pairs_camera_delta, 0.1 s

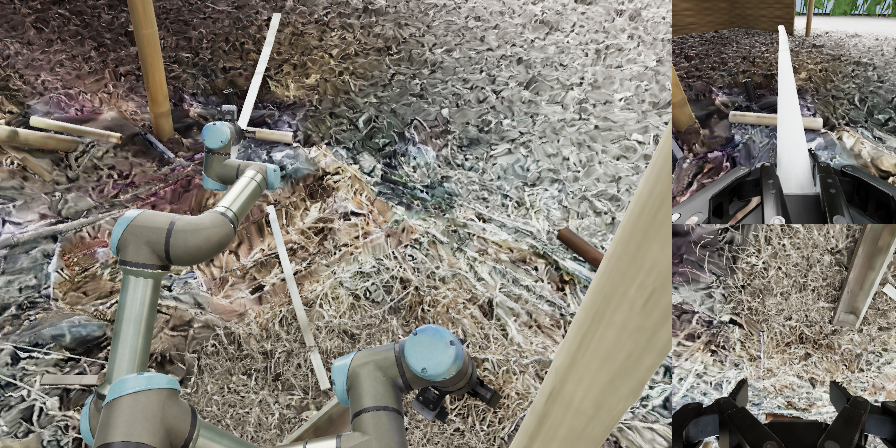R 239 292 1058, 34 37 86, -75 -45 49, 88. L -316 -299 1886, 7 -18 98, 100 6 -6, 33. Camera 1352, 0 -73 -69

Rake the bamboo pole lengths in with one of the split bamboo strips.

L: position x=-17 y=+10 z=+85 rotation rx=-0.6 ry=+0.4 rz=+0.4 grip=-33
